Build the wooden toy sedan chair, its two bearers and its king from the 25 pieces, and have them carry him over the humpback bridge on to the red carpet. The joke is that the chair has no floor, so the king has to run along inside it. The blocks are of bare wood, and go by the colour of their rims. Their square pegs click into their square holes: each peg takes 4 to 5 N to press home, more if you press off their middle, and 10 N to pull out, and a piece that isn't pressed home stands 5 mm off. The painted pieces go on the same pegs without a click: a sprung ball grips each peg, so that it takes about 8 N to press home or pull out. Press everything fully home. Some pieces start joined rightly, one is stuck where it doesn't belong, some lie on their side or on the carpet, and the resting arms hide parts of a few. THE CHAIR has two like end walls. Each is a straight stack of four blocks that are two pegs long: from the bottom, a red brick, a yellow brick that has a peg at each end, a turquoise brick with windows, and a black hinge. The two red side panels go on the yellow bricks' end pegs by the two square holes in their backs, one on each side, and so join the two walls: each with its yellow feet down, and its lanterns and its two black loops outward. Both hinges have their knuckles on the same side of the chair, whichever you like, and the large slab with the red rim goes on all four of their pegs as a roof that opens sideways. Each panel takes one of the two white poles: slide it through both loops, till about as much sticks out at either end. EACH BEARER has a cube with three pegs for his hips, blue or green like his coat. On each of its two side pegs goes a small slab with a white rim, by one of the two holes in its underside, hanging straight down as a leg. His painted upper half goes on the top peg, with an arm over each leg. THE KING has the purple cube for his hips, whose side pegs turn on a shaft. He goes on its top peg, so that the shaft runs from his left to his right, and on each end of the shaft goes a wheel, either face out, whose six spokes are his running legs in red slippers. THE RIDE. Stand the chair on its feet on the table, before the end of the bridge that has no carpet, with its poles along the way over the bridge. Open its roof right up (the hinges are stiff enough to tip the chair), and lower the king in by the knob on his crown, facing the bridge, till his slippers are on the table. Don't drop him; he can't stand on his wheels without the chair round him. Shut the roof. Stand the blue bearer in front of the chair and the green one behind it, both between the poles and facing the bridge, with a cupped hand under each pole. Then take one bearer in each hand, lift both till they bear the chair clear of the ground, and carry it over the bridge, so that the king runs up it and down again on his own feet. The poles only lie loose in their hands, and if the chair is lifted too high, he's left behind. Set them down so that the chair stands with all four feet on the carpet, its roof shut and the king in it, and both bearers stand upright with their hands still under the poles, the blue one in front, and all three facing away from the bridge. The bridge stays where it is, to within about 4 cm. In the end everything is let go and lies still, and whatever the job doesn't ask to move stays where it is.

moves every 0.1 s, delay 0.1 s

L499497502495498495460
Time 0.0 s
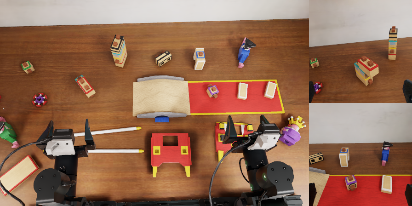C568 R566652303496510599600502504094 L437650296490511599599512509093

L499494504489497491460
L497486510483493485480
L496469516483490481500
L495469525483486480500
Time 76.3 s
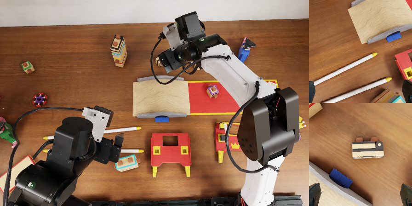C568 R513671366470584544582500557084 L465650291524577560594497467092

R497536523497497500500 L498502500
R498527519498497500500 L499502501
R500515515 L499502500
R500509513 L499503500
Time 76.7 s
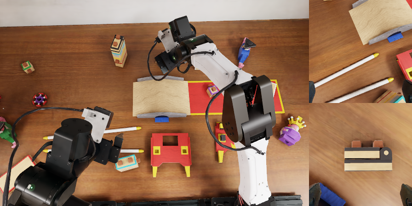C568 R510684372470587539580501559084 L465650291523576561594499466092

R502504509 L499502500
R503502508 L499502500
R503502507 L499502500
R503502507 L499502500
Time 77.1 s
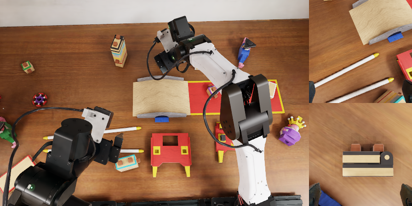C568 R510686373470587539580501560084 L465650291523576561594499466092

R503502507 L499502500
R503502507 L499502500
R503502507 L499503500
R504502505
R503502502
hold
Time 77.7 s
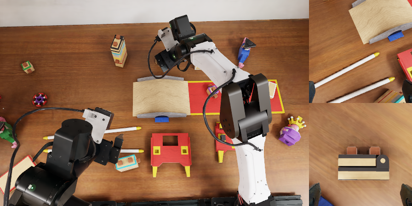C568 R511686374469587539580501560084 L465651291523576561594500465092

hold
hold
R497509505
R495515509501500501500
R495516507
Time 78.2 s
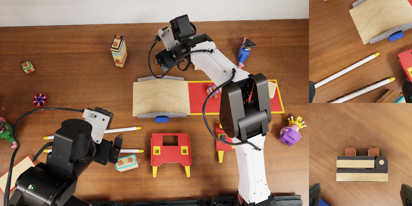C568 R510687375469586540580501560084 L464651291523576561594500465092

R495515505
R495510506
R494507508
R494506506
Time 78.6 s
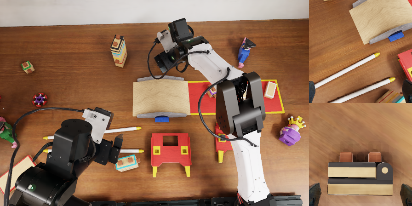C568 R510692377469587539580501560084 L464651291523576561594500465092

R494506505
R494505505
R493505505
R493505504
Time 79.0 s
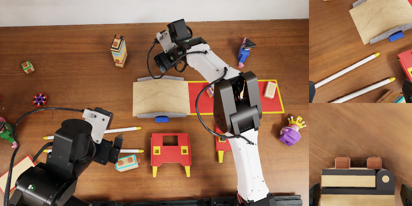C568 R509695379469587539580501560084 L464651291523576561594500465092

R493505504
R494503503
R495501502
R496499501
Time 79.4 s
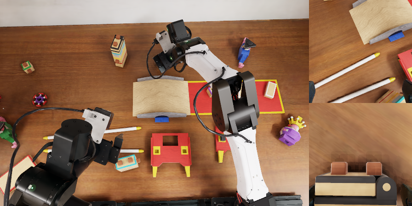C568 R509697380469587539580501560084 L464651291523576561594500465092

R495498501
R497499500
R497499501
R497499501
R497499501
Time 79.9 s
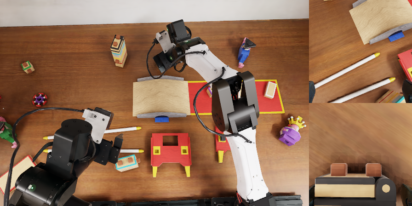C568 R509696380469586540580501560084 L464651291523576561594500465092

R498500500
R498501499
R498501499
R498501499
R498501499
R498501499
R498501499
R498501499500501500460
R498501499500501500460
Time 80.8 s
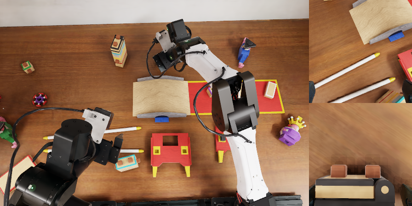C568 R508696380468586540580501560074 L464651291523576561594500465092

R499501499500501500460
R498502498499500500460
R499502498499500500460
R498502498499500500460
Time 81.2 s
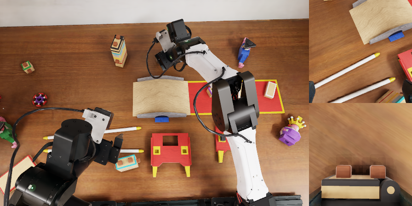C568 R508696381468586541580501560063 L464651291523576561594500465092

R498501498
R498501498
R498501498
R499501498
R499501498
R498501498
R498501498
R499501498
R499501498
R499501498
R499501498
R498501498
R498501498
R499486498 L502501498493504499482
R499470498 L504502495487508498482
R497444501504500502490 L511496492479514491491
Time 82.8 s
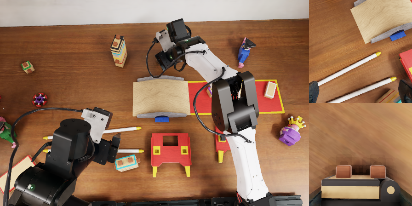C568 R509695380469587539580502560063 L463652290522578558594499466080

R496422505509500504490 L520485493476519483500
R492404499513498506490 L526472498477520473500
R487384498518496508490 L531465501479519466500
R477382483521489510490 L531456510485515461500
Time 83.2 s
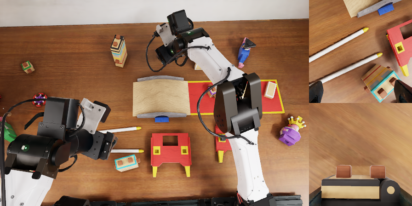C568 R509682380468585541580501560063 L463653288536590526589475462075

R468395467520483509490 L529451517490510458500
R461421446517475508490 L525452522494505461500
R458443434515471506490 L522455524496502465500
R460461424514468505490 L521465520498501473500
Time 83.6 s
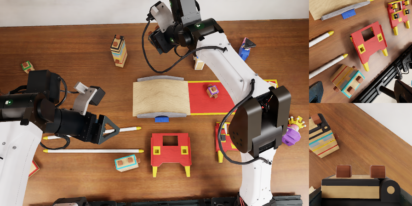C568 R499651373452571552570495571063 L468645292566575508573440467075

R463467420515467505490 L520475517498500480500
R468472414516466505490 L517482510499500486500
R472475411517466505490 L514485507499500490500
R478483408517466505490 L511487505500500493500
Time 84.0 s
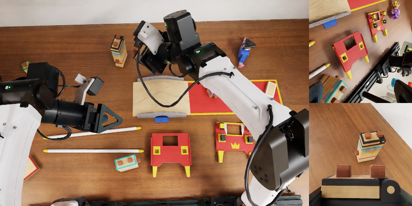C568 R487644350433560543545487588063 L471641296577564506562428470075

R483489407517467506490 L509488505501500494500
R490497409517468506490 L509489505501500495500
R494502411516470505490 L509489504501501495500
R499505422514474505490 L508490503500501495500
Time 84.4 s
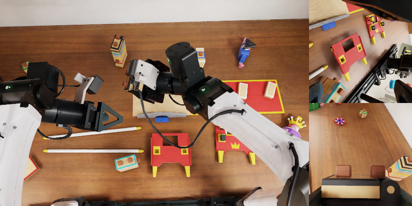C568 R481641323417549528517473595063 L471641296578563507562427471075

R501505432512477505490 L508490502501501495500
R504505448509482504490 L508490502501501495500
R504506458507486503490 L508490502501501495500
R503504470506490502490 L508490502501501495500
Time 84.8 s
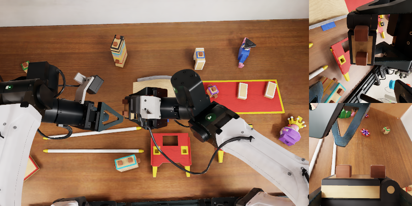C568 R481644305411542515498463593063 L471640296578563508562427471075

R503502477504493502490 L508490502501501495500
R503500483503495501490 L508490502500501496500
R503499486502497501490 L508490502500501496500
R503498487502497501490 L506491502501501496500
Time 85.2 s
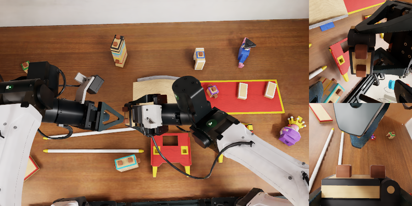C568 R481645302410541512494460591063 L472640296578562507561426471075

R503498487502497501490 L505491503501501497500
R503498488502498501490 L505492503501501497500
R503498488 L505492503501501497500
R503498488 L505492503501501497500
